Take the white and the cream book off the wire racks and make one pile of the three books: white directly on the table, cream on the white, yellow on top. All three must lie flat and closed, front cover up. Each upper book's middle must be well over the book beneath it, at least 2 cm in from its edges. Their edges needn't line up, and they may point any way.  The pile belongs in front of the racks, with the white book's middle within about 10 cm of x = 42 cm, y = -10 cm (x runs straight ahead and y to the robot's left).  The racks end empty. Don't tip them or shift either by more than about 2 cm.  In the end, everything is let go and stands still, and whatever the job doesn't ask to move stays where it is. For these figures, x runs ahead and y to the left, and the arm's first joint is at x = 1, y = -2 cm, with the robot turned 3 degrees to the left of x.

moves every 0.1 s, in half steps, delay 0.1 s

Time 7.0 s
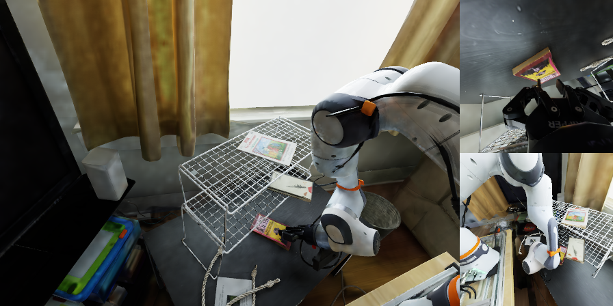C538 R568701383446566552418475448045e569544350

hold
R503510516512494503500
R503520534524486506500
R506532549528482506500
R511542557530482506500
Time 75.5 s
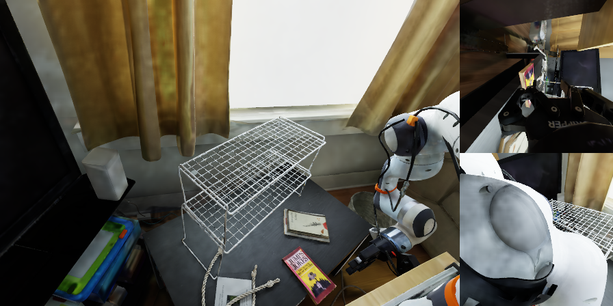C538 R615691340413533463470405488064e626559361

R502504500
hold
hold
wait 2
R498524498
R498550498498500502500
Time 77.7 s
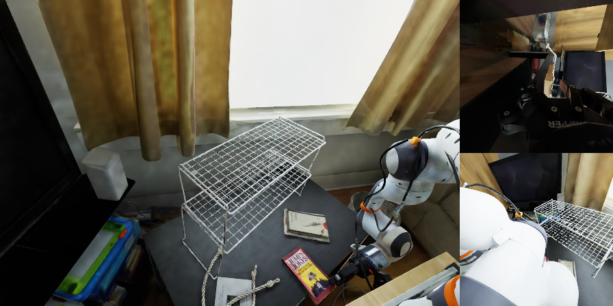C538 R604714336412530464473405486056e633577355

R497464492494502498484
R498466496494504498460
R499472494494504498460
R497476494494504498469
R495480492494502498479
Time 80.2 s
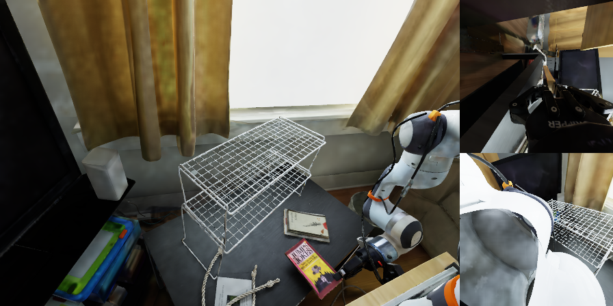C538 R603696334411528463474404491016e635560358

R500490502501500506490
R502494502
R504498502
R504502502
R504504500
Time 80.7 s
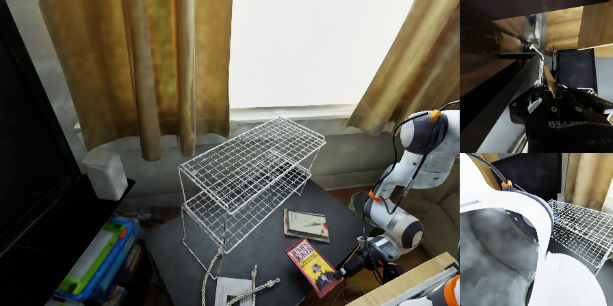C538 R602694334411525463476403492016e636560358

R502504500
hold
hold
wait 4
Re471510508
Re443520513
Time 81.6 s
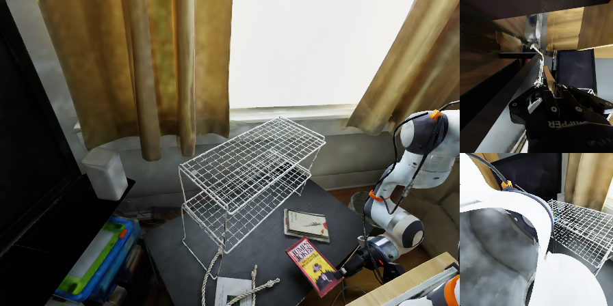C538 R603694335411525463476403491016e635560358

R498506500e416528517
R494510501e400536518
R492510501
R496508500
hold
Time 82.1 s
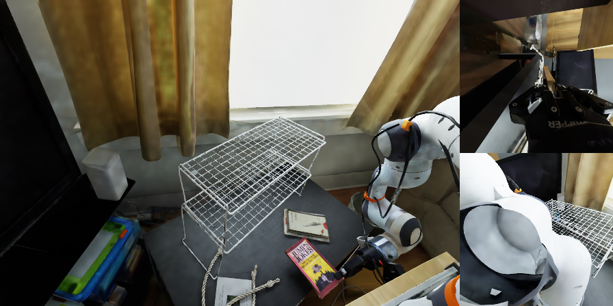C538 R602695334412526460476403490016e623564360

R507496507502508500490
R511494509502508500490
R507494507502506500490
R500494504
R494496503
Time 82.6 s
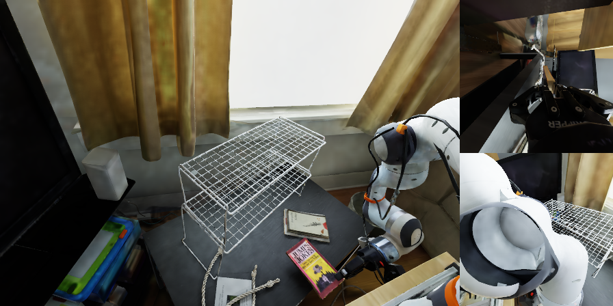C538 R604695334411526463476403490016e622565360

R492496501
R492496501
R492496501
R494496501
R496498500
hold
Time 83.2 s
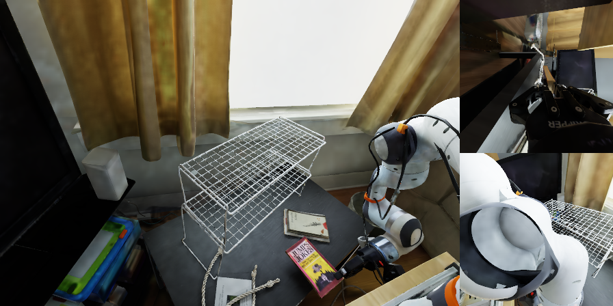C538 R603695335411526463476403490016e622565360

hold
hold
hold
hold
hold
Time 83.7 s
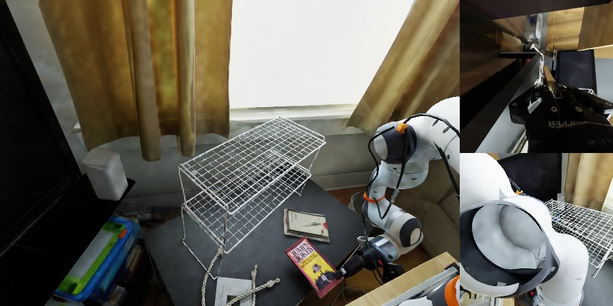C538 R603694335411526463476403490016e622565360

hold
R505500531500506500490
R509498561502514498490
R512496577502518498490
R516494594500522500490
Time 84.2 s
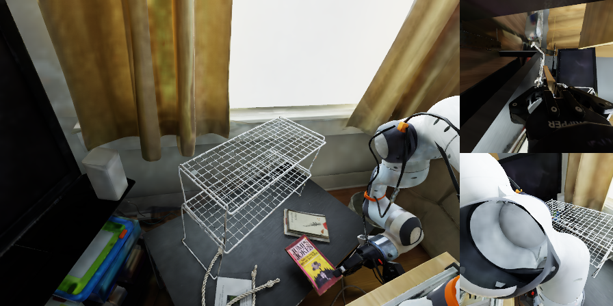C538 R603694338410527466475404490016e622564360

R520494602500524502490e551494490
R516494596500522502490e553498490
R514494599500524504490
R514494601500524504490
R512496595500522504490
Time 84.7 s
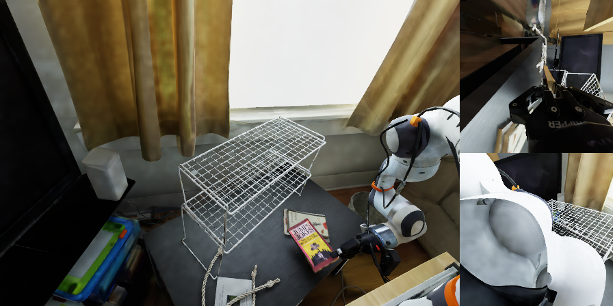C538 R606693354407529478472404491016e628561360

R510498597500522504490
R510498599500522504490
R507498587500518504490
R509500583500518504490
R508504577499516506490e533520487
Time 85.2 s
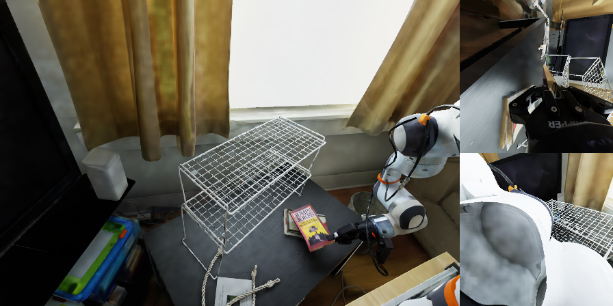C538 R608692372405531491470405492016e633560359

R505506559499514506490e533520487
R506516551499512506490
R506526543498510504490
R505528533498508502490
R500536522498506502490
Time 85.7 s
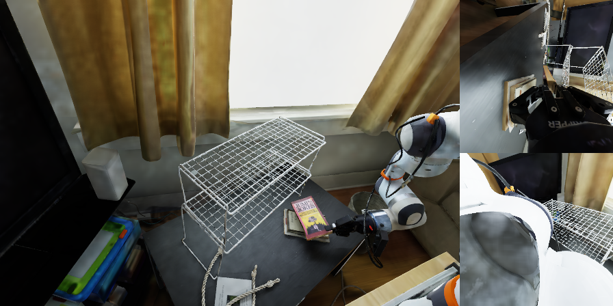C538 R610692381405530498470405494016e636561358

R497542514
R497542510
R497536508e519546484
R499536508e521544484
R499534508
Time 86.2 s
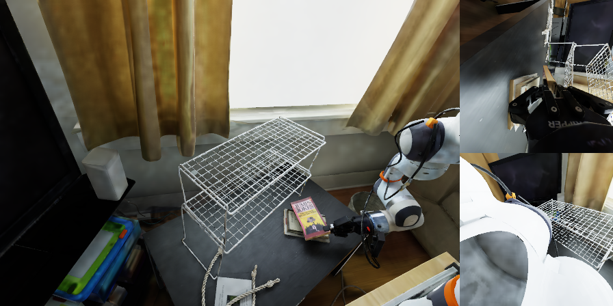C538 R609696382405531500469405494016e637565357

R502534504
R502534500498498504490
R500532498498496504490
R498526496496496504490
R498522496496496504490
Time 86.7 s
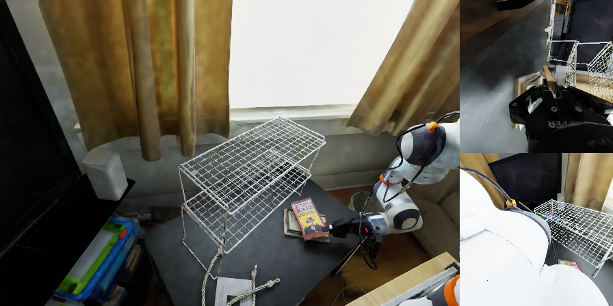C538 R610699383405530501470405494016e639567356

R498516496496496504490e515528487
R498514498498496504490
R500514498
R502512500
R500512498
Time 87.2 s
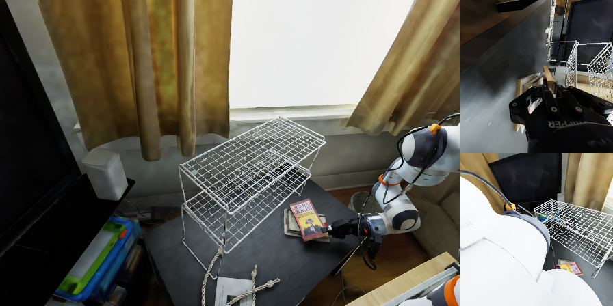C538 R610700383404530500470405494016e640569355

R498506498
hold
hold
hold
hold
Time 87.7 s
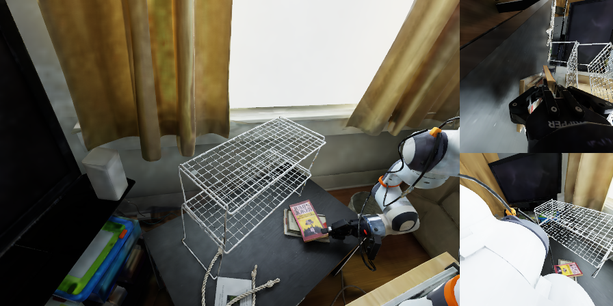C538 R610702383404529500471404494016e641571354

hold
hold
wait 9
R502498498498500500529
R502498498498500500529
R500498500500500500529
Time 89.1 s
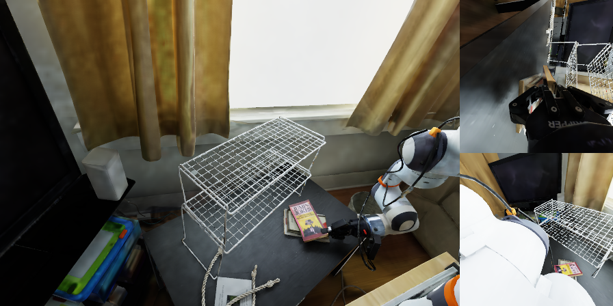C538 R609701383404528499472404494021e641571354

R500502500500500500519
R502502500500500498510
hold
hold
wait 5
R496500502495502486511
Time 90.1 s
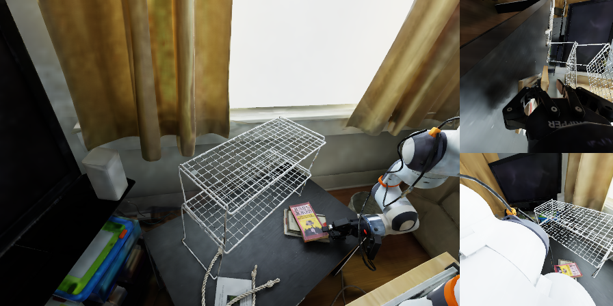C538 R609701382404528499472404495045e640570354

R492498503490504473511
R500500504491504469513
R516508503493502469500
R530506503496504480500
R544508502497504488500
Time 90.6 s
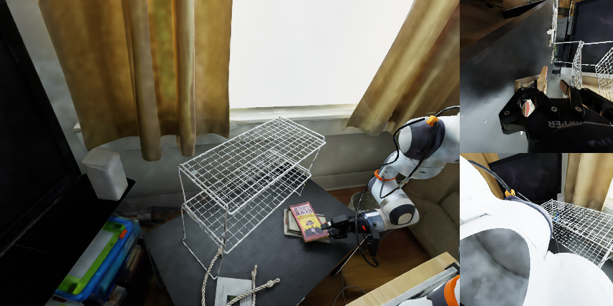C538 R609700383408539497461408498061e636563357

R548502500499506494500
R546496502498506498500
R536474503
R526452504e524458496
R517438493500510504500e527442494
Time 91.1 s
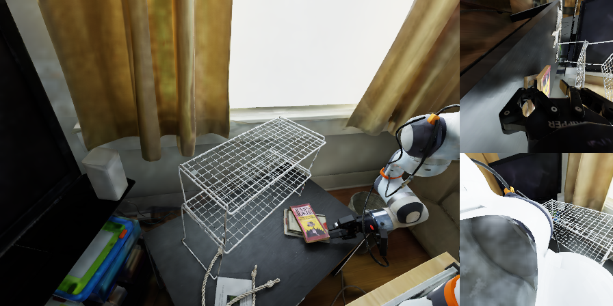C538 R617700382410544498456410499060e637560357

R512430479499516506500
R509444469501520506500
R507460466501520506500
R504476474506518504500
R502484482506516504500
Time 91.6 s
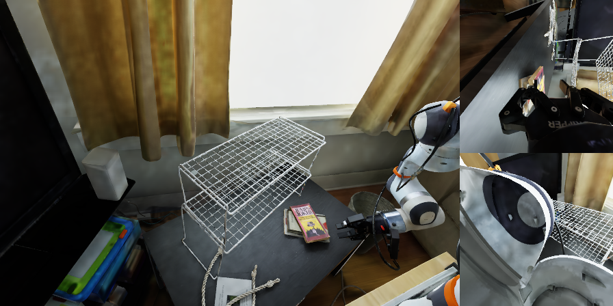C538 R621692377409542505458409506060e641552357

R501490490508514503500
R501490494508514503500
R502492496508512501500
R502492498508512501500
R502492504506508501500
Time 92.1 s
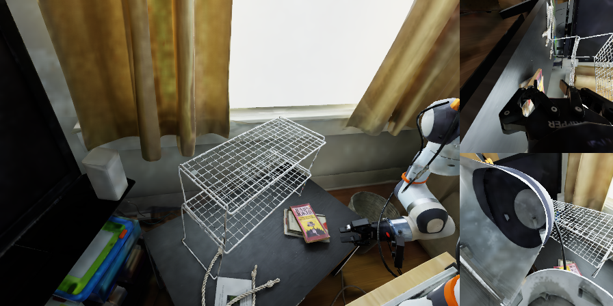C538 R621691373409541511460409508060e643550356

R501494508506506501500
R501494512508504501500
R501496514508504501500
R501496512508504501500
R499496512506504501500
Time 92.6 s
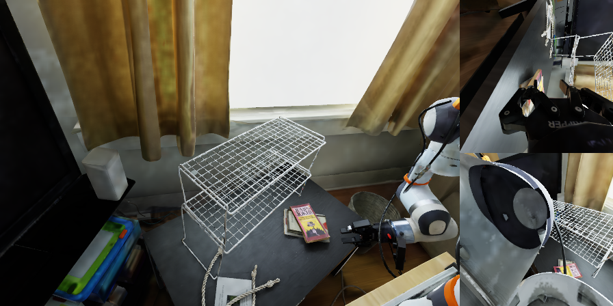C538 R621690372410541512460409509060e644550355

R499496512506504501500
R497496510
R498498506
hold
hold
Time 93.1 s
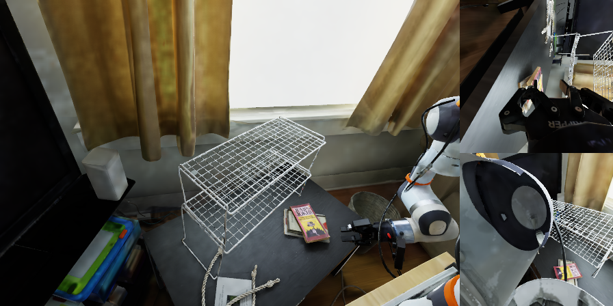C538 R621690374410540515460408507060e645549355

hold
hold
hold
hold
hold
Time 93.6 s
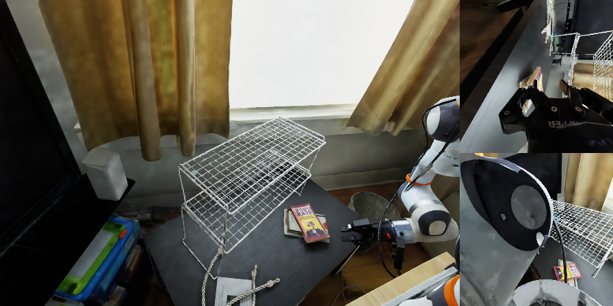C538 R621690374410540515460408507060e645549355

hold
hold
hold
hold
hold
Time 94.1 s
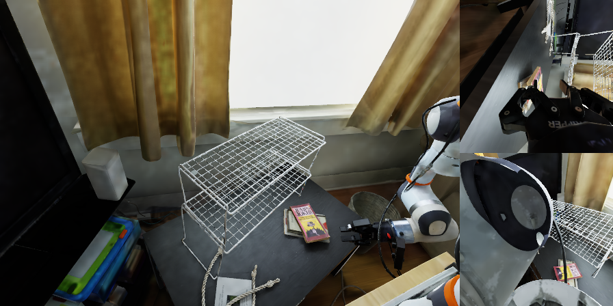C538 R621690374410540515460408507060e645549355

hold
hold
hold
hold
hold
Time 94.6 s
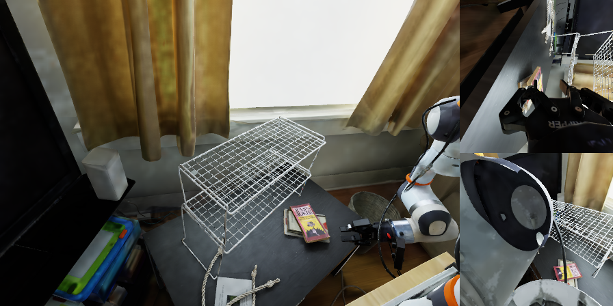C538 R621690374410540515460408507060e645549355

done
